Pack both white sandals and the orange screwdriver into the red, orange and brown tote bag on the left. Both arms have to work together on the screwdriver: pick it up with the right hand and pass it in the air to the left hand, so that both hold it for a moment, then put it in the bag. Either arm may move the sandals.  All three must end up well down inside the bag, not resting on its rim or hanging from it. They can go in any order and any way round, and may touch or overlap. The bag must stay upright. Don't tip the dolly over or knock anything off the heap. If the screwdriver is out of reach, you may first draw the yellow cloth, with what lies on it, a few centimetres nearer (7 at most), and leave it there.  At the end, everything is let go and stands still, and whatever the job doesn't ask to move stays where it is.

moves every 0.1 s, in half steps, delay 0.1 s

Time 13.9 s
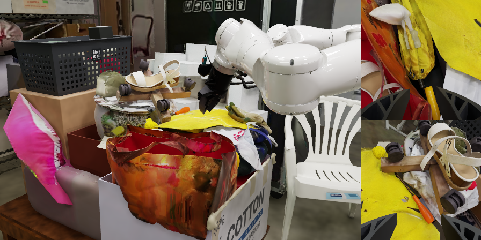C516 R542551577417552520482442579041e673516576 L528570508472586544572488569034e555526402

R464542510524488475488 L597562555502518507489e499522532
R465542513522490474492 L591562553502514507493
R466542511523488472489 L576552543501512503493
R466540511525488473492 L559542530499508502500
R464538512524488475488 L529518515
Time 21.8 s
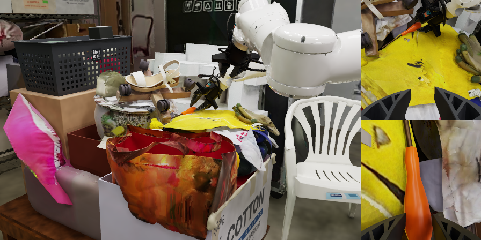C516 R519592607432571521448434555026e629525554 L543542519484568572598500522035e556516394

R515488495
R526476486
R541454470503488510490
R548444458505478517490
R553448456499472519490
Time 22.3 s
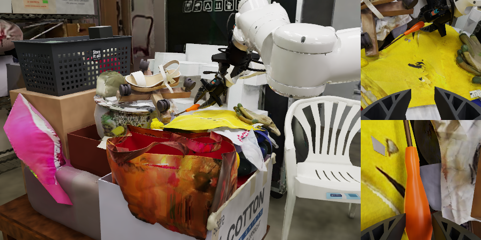C516 R526585601427567517448431550026e642519565 L543542519484568572598500522035e556516394

R543450452497470520490
R528462448492472516490
R513468443486472514490
R503472441482472513490
R502474443481472512490
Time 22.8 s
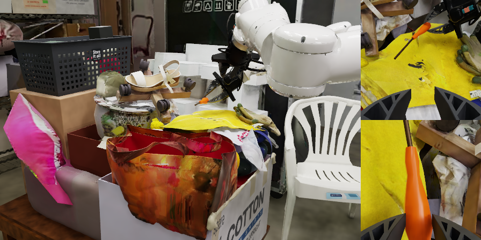C516 R532576586417555490446428543026e658516573 L543542519484568572598500522035e556516394

R503478446481474512490
R502478448482474513490
R503480446481474510490
R501478445481474510490
R498476442482472513490
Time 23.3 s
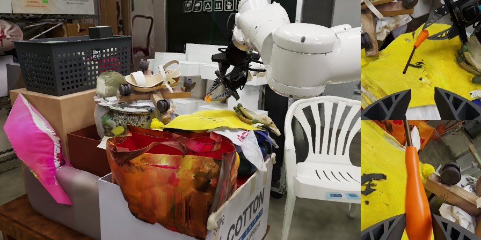C516 R533571571419543460442430541026e657519573 L543542519484568572598500522035e556516394

R497480444482472513490
R496486458486480508490
R496488471490486505490
R497490484494494504490
R496496494
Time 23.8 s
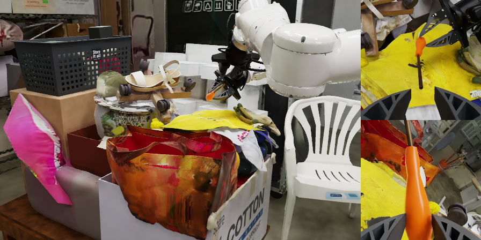C516 R533568562425532443440430539026e653522571 L543542519484568572598500522035e556516394

hold
hold
hold
L498516512500496500500
L494530521502492501500
L498552535501494498492
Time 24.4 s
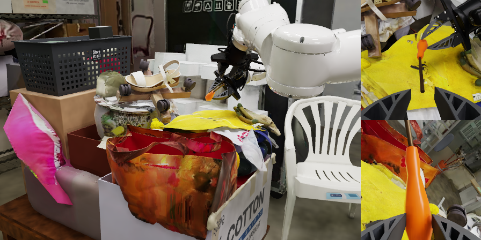C516 R533568561424532443441430540025e653522571 L541544521481567572597501525035e555516396

L493560542498494499492e489498534
L493556542498496499490e489490536
L491542537497500501495
L492530533
L496530528
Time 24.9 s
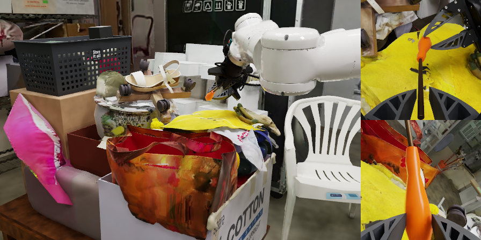C516 R533568561424532443441430540025e653522571 L539554530479567571596501527024e553516403

L499522515499500497477
L500512504499500497477e499492504
L502506501500500500489e500490500
L504504500
L504504500
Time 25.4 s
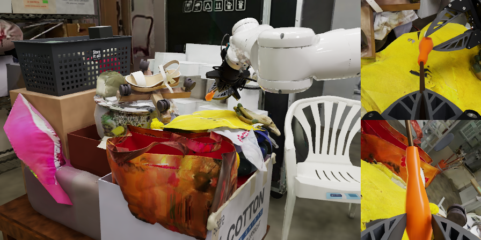C516 R533568562424532443440430539025e653522571 L538557532479567571596501528006e553516406

L506504500
L504504500
L504504501
L504504501
L504504501
L504502501
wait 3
R500498500500500500514
R500498500500500500514
R500498500500500500512
hold
L496498499
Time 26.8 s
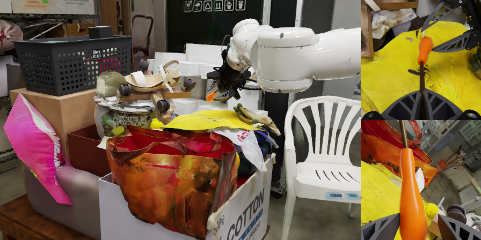C516 R533568562424532443441430540038e654522571 L539557532480567571596501527006e553516406

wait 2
R525490520
R549478540496502499500
R533476549482512496500 L483490483497496501496
R506484536471518491500 L469480467493494502496
R489490524468520488500 L448462445490490505496e505454470
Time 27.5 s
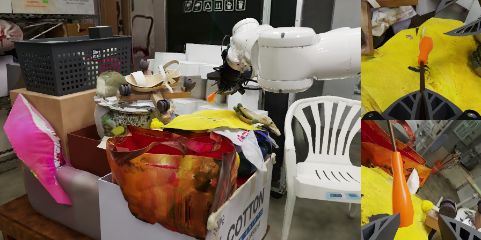C516 R538562568421527444442437551038e658521573 L538557529480570569596501528006e553514403

R488492526470520489500 L433450428485486507496e508442462
R487490523470520489500 L422452411484484509496
R487492523468520488500 L422458411488482510496
R489490524467520490500 L423482403488480510496
R489492524467520490500 L429498403490480511496e522474446
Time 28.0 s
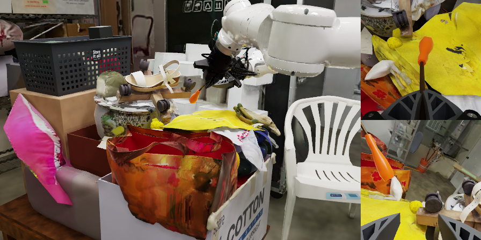C516 R533557573414519453449461577038e659522573 L521549508467576556591511539006e556507394

R489490524467520490500 L433514398490478511496e525478443
R489490524467520490500 L433516398491476512496
R489490524467520490500 L434524403491478512496
R489490524468520488500 L435534405490478509496
R487490523468520488500 L440564433485486501496
